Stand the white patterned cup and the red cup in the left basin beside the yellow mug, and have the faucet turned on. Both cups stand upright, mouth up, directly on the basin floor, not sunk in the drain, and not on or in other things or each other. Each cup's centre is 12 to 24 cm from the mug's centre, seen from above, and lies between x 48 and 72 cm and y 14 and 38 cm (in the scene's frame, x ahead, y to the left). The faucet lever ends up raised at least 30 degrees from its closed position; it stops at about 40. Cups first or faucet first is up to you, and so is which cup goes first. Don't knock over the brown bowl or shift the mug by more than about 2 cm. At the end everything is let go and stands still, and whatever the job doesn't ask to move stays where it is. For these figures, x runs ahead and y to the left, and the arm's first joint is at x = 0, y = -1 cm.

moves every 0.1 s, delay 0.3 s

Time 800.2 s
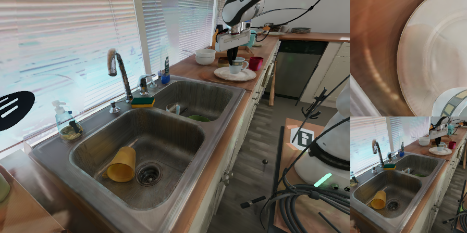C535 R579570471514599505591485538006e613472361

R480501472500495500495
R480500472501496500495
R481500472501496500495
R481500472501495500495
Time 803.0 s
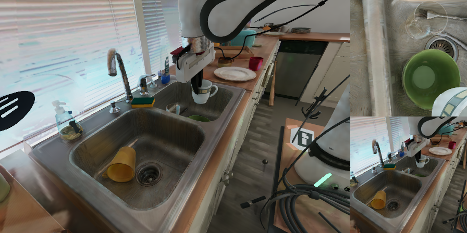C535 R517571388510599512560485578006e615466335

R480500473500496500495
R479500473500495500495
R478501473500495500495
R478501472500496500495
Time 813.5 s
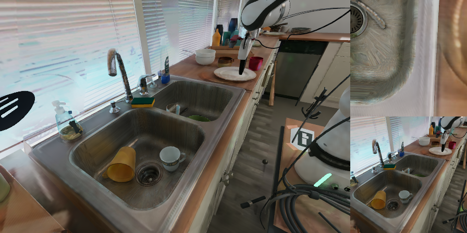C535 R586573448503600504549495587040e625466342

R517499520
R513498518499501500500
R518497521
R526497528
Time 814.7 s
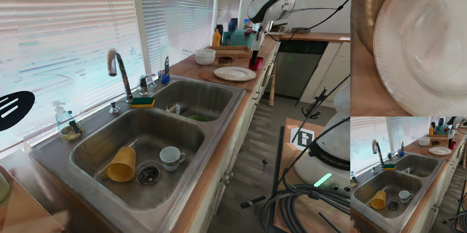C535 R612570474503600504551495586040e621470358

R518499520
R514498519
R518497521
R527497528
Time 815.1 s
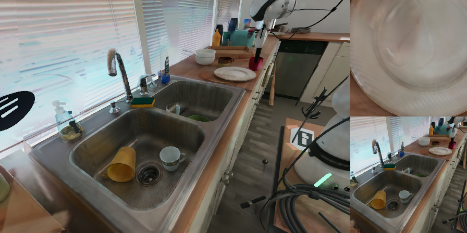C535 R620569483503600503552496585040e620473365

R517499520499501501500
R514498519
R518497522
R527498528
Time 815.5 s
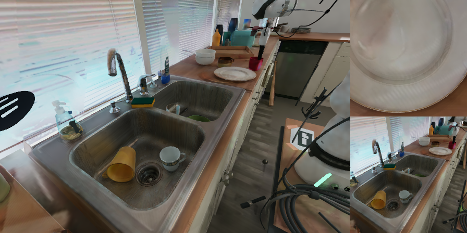C535 R629568491503600503552496585040e620477373

R517500520
R513498518
R514496518500501500500
R519498520
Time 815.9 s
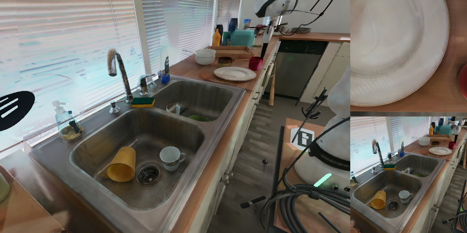C535 R637567500502600503553496585040e621482381

R515501516
R508499513
R506499509
R506500507
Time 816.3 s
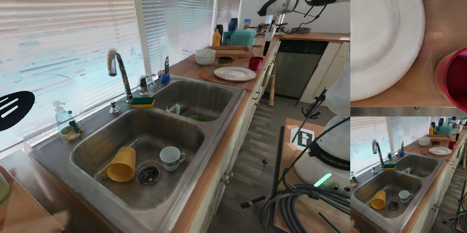C535 R644566507503600503554496584040e622487388

R505501506
R504500507
R504500507
R505501506
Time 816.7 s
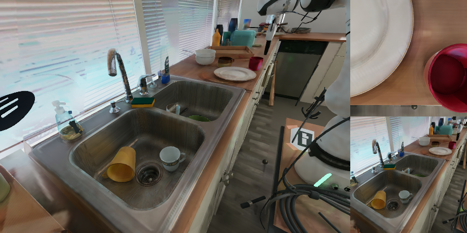C535 R647566510503600503554496584040e624490391

R505500506
R503500505
R500500503
R499502501
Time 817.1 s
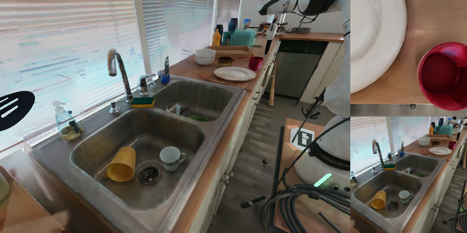C535 R649566512503600503554496584040e625493394

hold
hold
hold
R490508503
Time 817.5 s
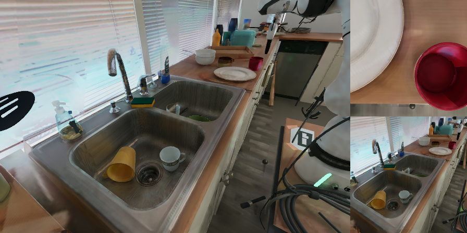C535 R649565513503600503554496584040e625494395

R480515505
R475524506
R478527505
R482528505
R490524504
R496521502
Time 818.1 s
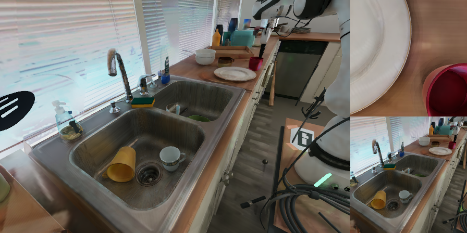C535 R641573515502600502553497584040e623495396

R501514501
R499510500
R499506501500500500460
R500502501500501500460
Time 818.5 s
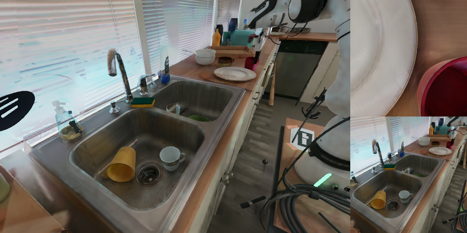C535 R638582516503600503554496584040e621498398

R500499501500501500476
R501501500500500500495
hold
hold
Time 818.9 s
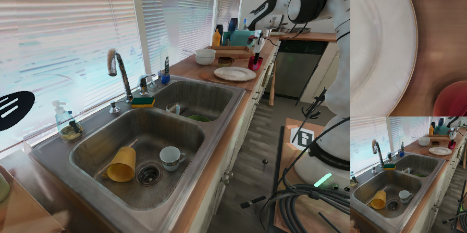C535 R637584516502600503554496584006e621498398

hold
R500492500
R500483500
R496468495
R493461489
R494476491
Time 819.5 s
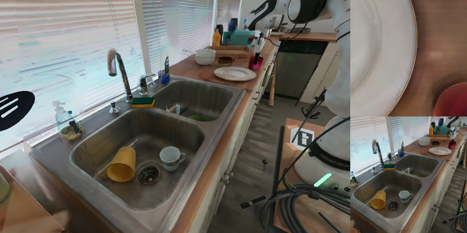C535 R637583517502600503554496584005e621497397

R498495496
R502506501
R502501502
R499495500
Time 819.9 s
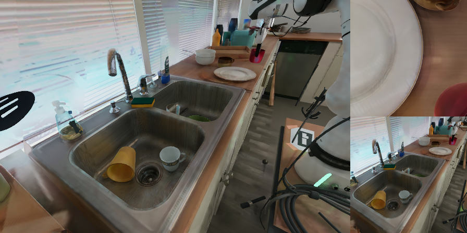C535 R635571514502600503554497584005e621493394

R500496498
R500498498
R500498498
R500497499
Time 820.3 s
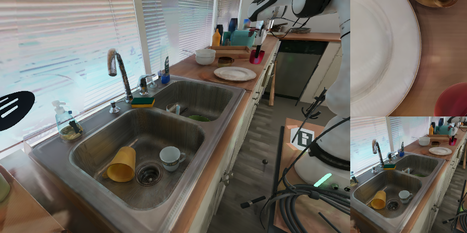C535 R635573514502600503554496584005e621494395

R500497499
R500497499
R500497499
R500497499
R500498499
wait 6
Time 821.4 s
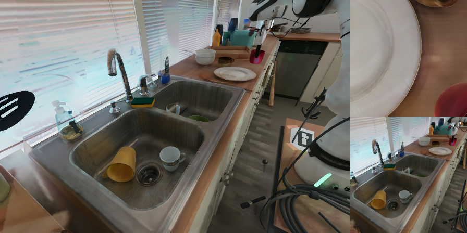C535 R635572514502600503554496584005e620494394

hold
R494500494500498500496
R489500489500497500496
R481500480500495500496
R477500476500493500496
R475501473500493500496
R484500482501495500496
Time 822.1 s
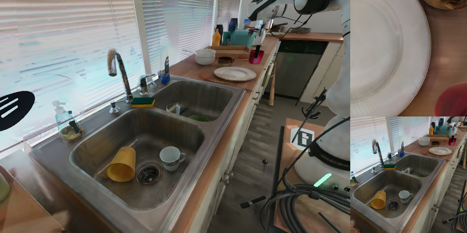C535 R632572511502600502551497586005e620491391

R485501482501495500496
R482501479500494500496
R474501473500493500496
R481499481501495500496
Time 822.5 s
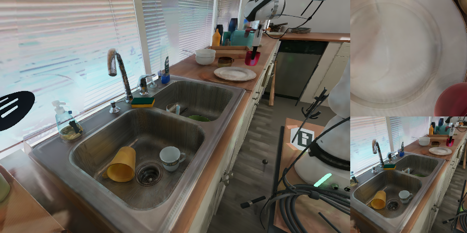C535 R623572502502600503543497590005e618483383

R485501482501495500496
R482501480500494500496
R474500474500493500496
R482499481501495500496
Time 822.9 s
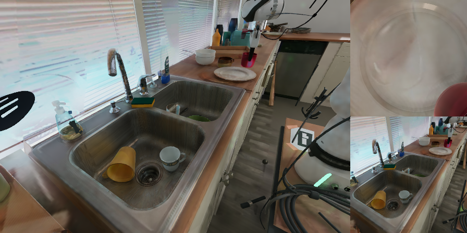C535 R615571493502600503535497594005e617478375

R485501482501495500496
R482502480500494500496
R473500474500493500496
R482499481501495500496
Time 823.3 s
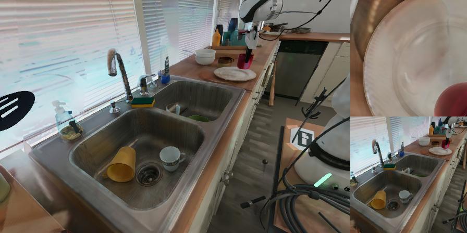C535 R606571484502600503526497596005e617474368

R486500482501496500496
R482501480500494500496
R473500474500492501496
R481499482501495501496
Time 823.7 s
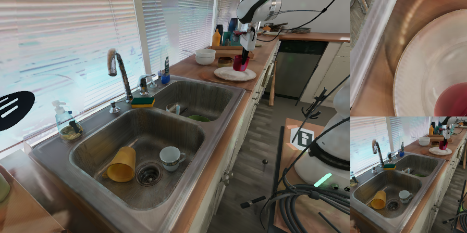C535 R597571475501600503518497598005e618471361

R486501483501496500496
R482501480500494500496
R473500473500493500496
R482499481501495500496
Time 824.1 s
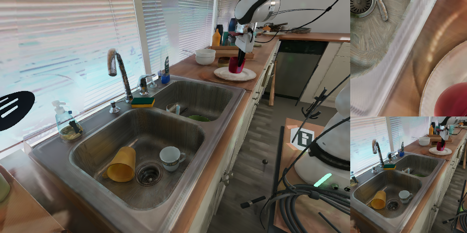C535 R589571467501600503509497600005e619469355

R486500483501495500496
R481501480500494500496
R473500473500493501496
R482499481500496501496
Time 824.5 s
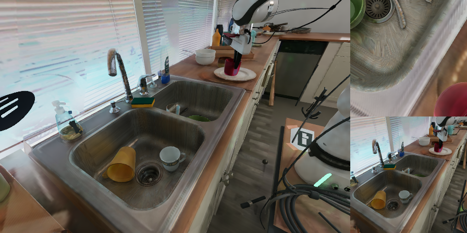C535 R580571458501600503500497600005e619468350

R486500483500496500496
R481501481500494500496
R472500473500492500496
R482499481501495501496
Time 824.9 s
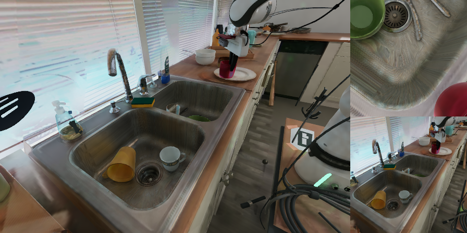C535 R572571449500600503492497600005e620467346

R486500484501496501496
R482501480500494500496
R472500472500493500496
R481499481500496500496
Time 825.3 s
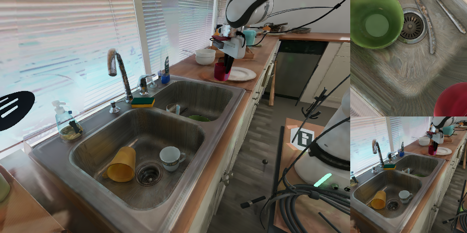C535 R563571441500600503482497598005e621466342

R486499484500496501496
R482500480500494501496
R473500472500492501496
R481500480500495500496
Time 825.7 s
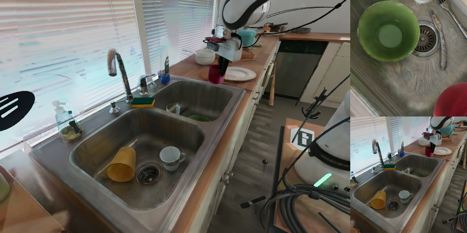C535 R554571432500600504474497597005e621466339

R484500484500496500496
R480500481500494500496
R473500472499493500496
R482500481499496501496
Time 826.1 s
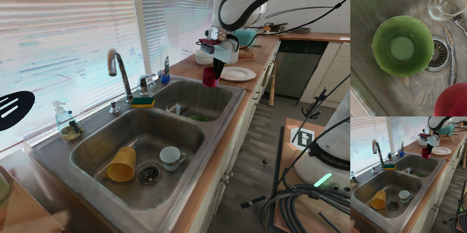C535 R546571423500600504465496594005e621466337

R484499485500496501496
R480499481500494501496
R473499471500492500496
R481500481500495500496
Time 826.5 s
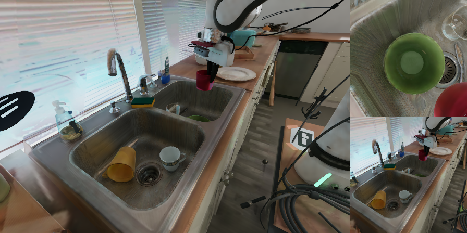C535 R537571414499600503457497590005e620466336

R483500485499496500496
R479501482499494500496
R472500473499493500496
R481500481500495500496
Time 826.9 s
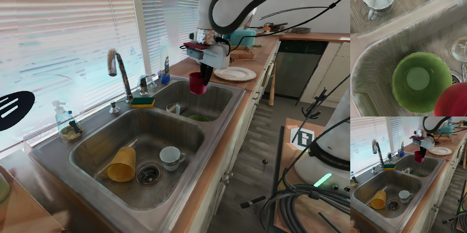C535 R529570405499600504449496586005e619466335

R484500484500496500496
R480500481500494500496
R472500473500492500496
R481500482499495500496
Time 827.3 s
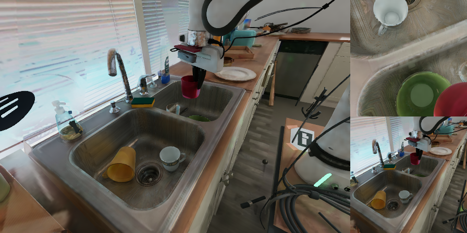C535 R520570397499600503442497581005e617466336

R484501486499496500496
R479500481500494500496
R472500472500493500496
R480500481500496500496
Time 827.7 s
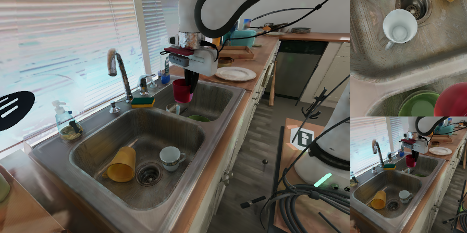C535 R512570388499600503435497576005e614467337

R483501486499496500496
R479501482499494500496
R473501472500492500496
R481500482500495500496
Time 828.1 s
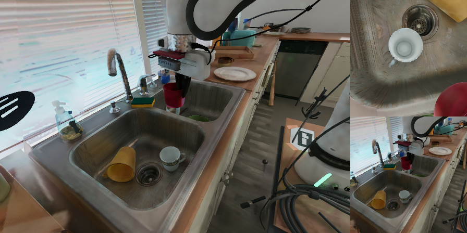C535 R503570379498600503428497570005e610468338

R482507488500497500496
R478514489500495500496
R470520482500494500496
R479514488500496500496
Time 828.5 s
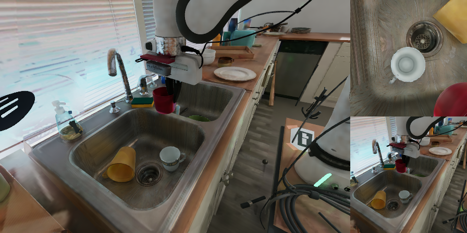C535 R494571371498600503423496563005e604469340

R486517499
R488525505
R484536505
R486526504499499500496
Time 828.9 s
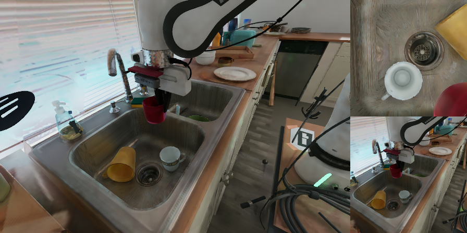C535 R485577366498600503418497558005e596472344

R489521505
R490524506
R488535507
R489528506
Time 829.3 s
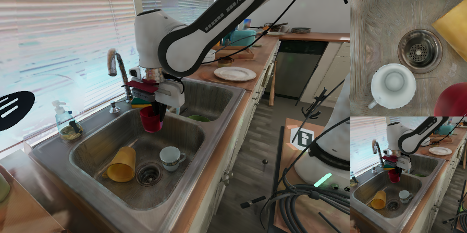C535 R481589368498600502418497557005e588477349

R490522506
R490523506
R488535506
R489528506
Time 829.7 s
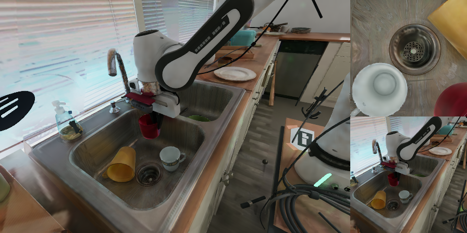C535 R477601370498600502418497557005e581482353

R492524505
R494523503
R494529502
R494526503
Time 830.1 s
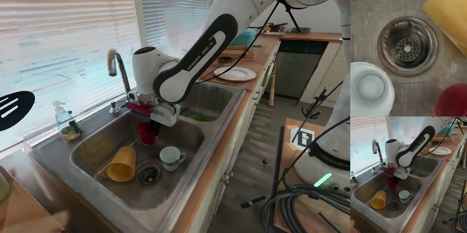C535 R473612373498600502418498557005e575488357

R496514503
R498510501
R498511500
R498512500
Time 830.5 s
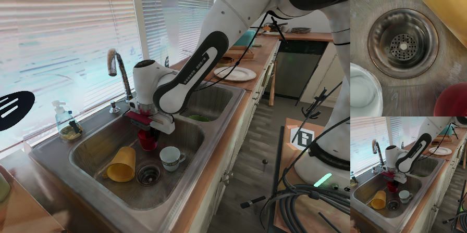C535 R472622374498600502418498557005e570493359

R498510501
R498508501
R498505500
R498506500
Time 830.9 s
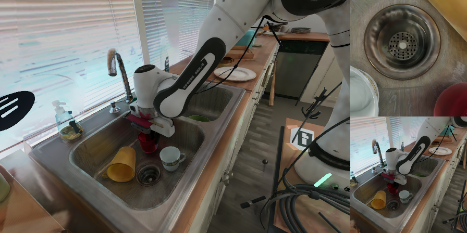C535 R472626374498600502418498557005e569495360

R499507500
R499508501
R498505500
R498501500
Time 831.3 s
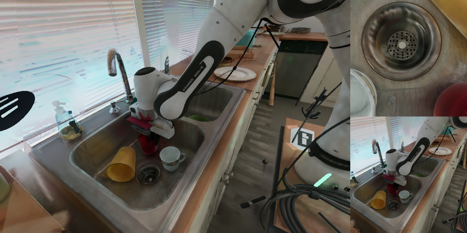C535 R471628374498600502418497557005e568496360

hold
hold
hold
hold
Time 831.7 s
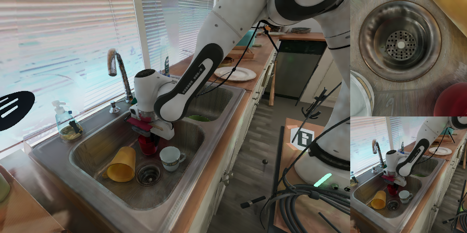C535 R471629374498600502418497557005e567497360

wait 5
R500500500500500501530
R500500500500500501530
R501501500500500500520
hold
hold
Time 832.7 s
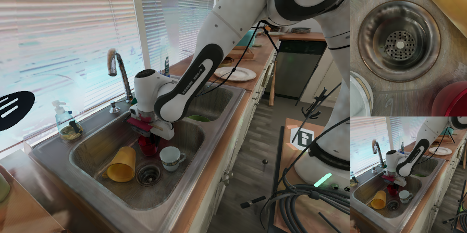C535 R471630374497600502418497557022e567497360

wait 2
R501497500
R501494500
R502469499500501500500
R504448498499502500500
R511436498497508501500
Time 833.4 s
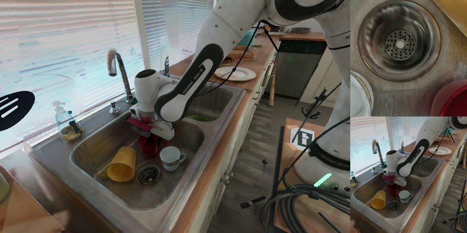C535 R471629374497600502418497557034e568496360

R516442499494512502500
R516455505493515503473
R514458509494517504473
R510466515495517505487
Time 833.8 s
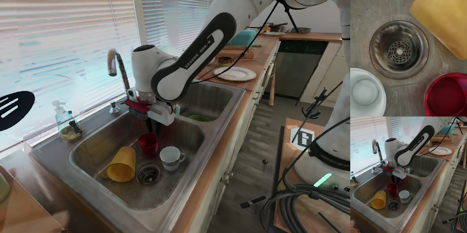C535 R473608374496600500423497564034e577486356

R509474518495517505500
R505482524495518506500
R503485528496518506500
R503488528497517507500
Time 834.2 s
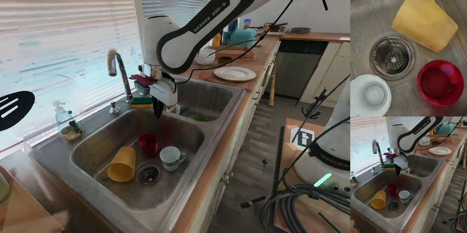C535 R477591379489599494443498582005e588478353

R502489528497517507500
R503491530498517507500
R502490530498517507500
R502489530499518507500
